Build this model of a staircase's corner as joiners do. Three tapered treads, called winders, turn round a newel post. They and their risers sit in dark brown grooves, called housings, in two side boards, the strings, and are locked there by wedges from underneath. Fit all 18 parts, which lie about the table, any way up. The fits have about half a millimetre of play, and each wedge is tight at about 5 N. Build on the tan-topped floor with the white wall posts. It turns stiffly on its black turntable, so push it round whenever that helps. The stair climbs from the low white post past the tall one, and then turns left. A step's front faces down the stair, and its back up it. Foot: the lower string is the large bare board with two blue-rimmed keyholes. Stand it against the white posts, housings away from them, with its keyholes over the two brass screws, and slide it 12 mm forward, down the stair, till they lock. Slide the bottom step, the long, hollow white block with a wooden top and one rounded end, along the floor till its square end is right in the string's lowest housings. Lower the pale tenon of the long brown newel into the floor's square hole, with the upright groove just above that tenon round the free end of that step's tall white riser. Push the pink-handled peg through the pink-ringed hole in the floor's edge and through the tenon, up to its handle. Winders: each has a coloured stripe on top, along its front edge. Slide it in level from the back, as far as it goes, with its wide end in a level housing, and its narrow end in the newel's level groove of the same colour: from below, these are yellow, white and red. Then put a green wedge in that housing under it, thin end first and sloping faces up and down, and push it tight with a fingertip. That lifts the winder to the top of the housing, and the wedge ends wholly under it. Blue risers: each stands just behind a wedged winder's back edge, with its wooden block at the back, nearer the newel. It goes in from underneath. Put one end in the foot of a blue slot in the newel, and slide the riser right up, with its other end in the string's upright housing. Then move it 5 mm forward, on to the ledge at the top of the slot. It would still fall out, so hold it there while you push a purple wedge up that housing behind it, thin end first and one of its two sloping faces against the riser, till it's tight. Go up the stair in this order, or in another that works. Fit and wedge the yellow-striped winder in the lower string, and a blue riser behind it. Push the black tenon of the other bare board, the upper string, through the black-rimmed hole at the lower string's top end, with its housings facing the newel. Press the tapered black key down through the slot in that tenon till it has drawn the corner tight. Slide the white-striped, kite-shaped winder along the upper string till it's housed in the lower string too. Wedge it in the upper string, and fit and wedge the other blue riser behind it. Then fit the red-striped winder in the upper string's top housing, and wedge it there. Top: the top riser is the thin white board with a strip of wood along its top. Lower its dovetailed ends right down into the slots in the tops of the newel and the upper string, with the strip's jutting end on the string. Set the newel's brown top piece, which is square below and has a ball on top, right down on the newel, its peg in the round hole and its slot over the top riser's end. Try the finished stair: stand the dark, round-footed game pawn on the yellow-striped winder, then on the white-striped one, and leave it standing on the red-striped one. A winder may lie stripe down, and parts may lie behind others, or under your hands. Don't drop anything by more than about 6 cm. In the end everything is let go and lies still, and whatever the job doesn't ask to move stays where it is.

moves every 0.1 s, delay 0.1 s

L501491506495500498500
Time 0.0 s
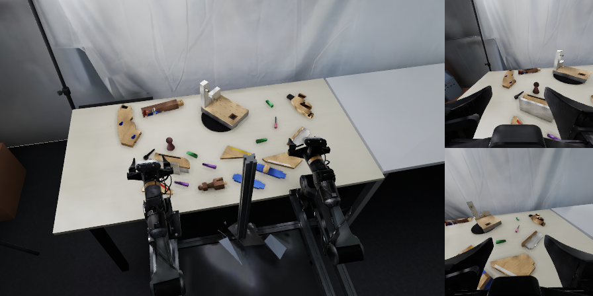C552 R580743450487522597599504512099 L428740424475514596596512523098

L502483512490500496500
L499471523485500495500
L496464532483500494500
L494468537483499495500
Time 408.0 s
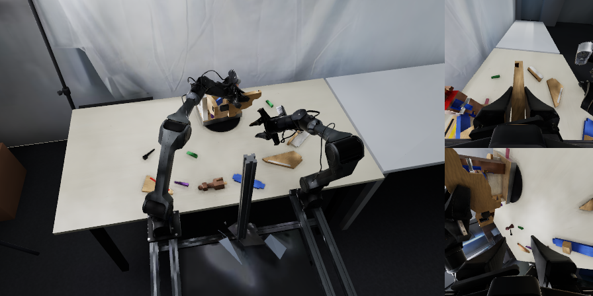C552 R532743463431563535546576454046 L527733502583550525530499404018

L499492501
L498492500
L498493500
L499493500
L499494501
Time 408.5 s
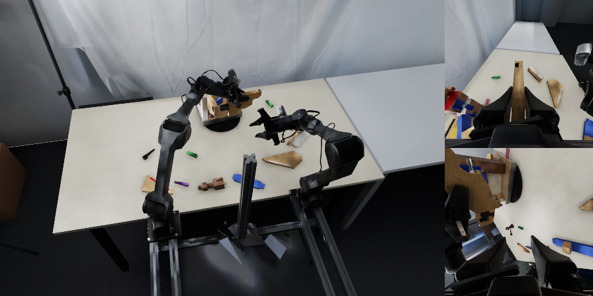C552 R532743463431563535546576454046 L527733502583550525530499404018

L499494501
L499494501
L499494501
L499494500
L499494501
L499494501
L499494500
L499494501
L499494501
L499494500
L499494500
L499494501
L499494500
L496492501501499500490
L494490501502498501490
L492492501
L491495500501499501490
L492498500
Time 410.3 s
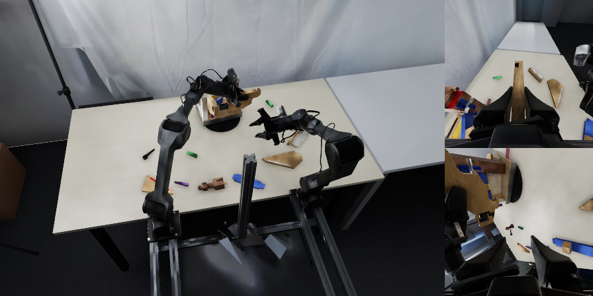C552 R532743463431563535546576454046 L525731502583550527531500405018

L494499500
L497498499
L498497498
L498497498
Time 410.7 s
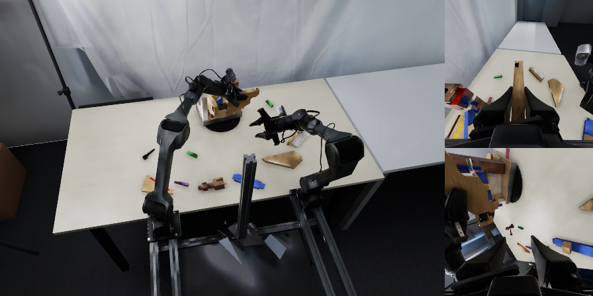C552 R532743463431563535546576454046 L524731502582550527531500405018

L498497498
L498497498
L498497498
L499498498
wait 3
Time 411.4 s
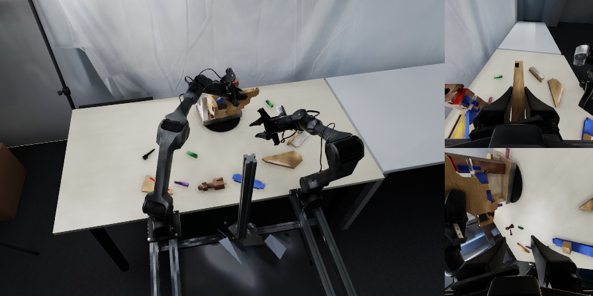C552 R532743463431563535546576454046 L524731502582550527531500405018

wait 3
L498500500
L497499500
L495500499
L494501498
L493501497
L494501497
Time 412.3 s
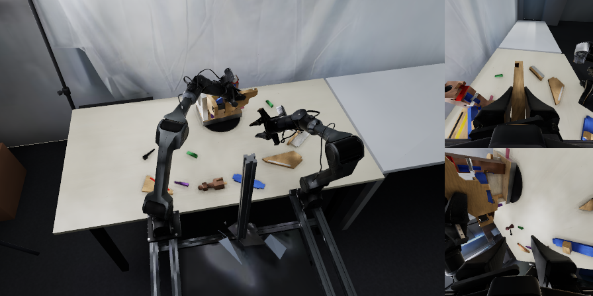C552 R532743463431563535546576454046 L522732501582551527531501405018

L493500498
L492499498
L494498499
L494499499
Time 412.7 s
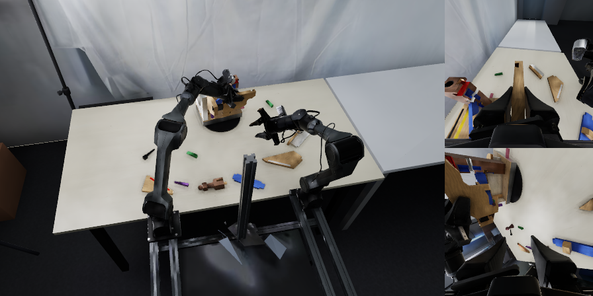C552 R532743463431563535546576454046 L520732500582551527531501405018

L493499499
L492499499
L492500499
L491500499500500500490
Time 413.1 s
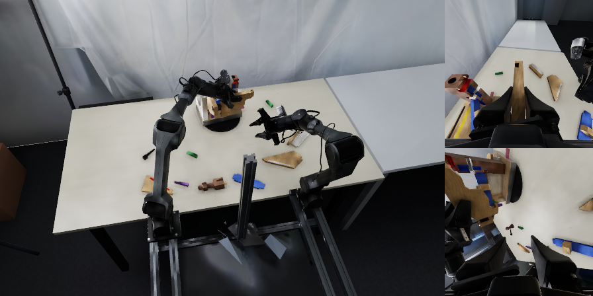C552 R532743463431563535546576454046 L518732500582551527531501405018

L491500499
L491500499
L490500500
L492500500
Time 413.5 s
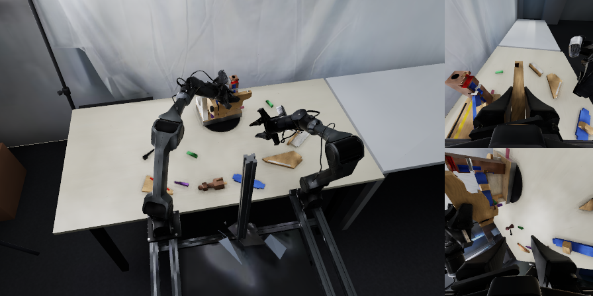C552 R532743463431563535546576454046 L515732499581552527531501405018

L492500501
L492501501
L492501502
L493501502500499500490
